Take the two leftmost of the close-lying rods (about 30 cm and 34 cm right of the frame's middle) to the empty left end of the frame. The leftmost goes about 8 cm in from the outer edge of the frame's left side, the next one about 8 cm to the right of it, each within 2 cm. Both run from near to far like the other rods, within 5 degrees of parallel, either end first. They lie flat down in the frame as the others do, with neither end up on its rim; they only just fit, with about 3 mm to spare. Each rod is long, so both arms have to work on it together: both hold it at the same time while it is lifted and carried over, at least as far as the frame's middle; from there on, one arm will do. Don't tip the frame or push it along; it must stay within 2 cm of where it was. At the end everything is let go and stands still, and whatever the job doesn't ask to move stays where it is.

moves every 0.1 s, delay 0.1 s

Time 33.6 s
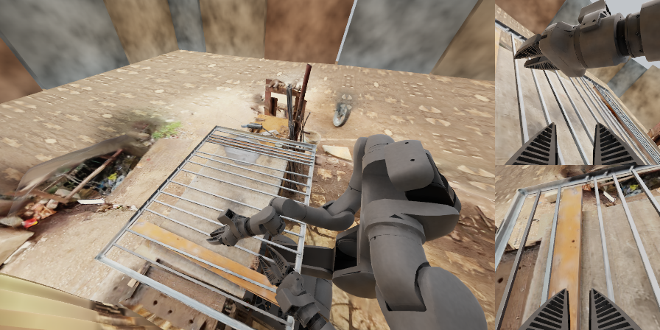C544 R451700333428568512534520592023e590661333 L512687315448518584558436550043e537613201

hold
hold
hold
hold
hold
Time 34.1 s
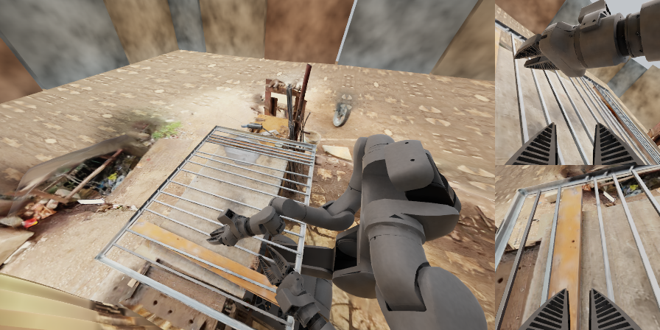C544 R451700333428568512534520592023e590661333 L512687315448518584558436550043e537613201

done
